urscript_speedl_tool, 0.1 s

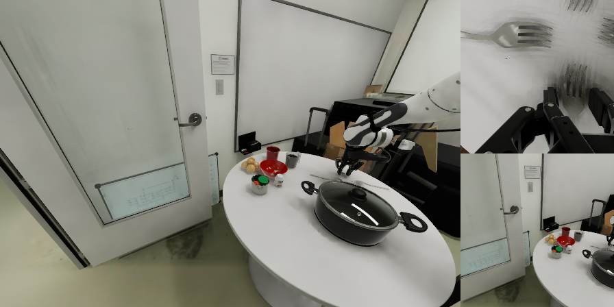R 686 519 743, 0 100 -1, -97 0 25, 40. Camera 537, 1 47 88, 100 -1 0

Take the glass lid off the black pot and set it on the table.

speedl(in_tool([0.000, -0.003, -0.071, 0.00, 0.00, 0.00]), a=5)
rq_move(134)
